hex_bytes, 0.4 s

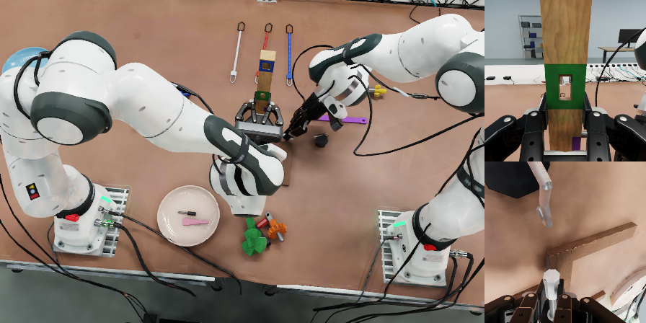R 170 1110 572, -58 73 -36, -10 -51 -86, 17. L 70 881 577, 14 -2 99, 99 0 -14, 37. Camera 1153, 1 92 39, 100 -1 0

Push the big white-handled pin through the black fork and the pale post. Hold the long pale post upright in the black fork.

7C37FA82A800800800FFD7D47F37FD800815805FFF
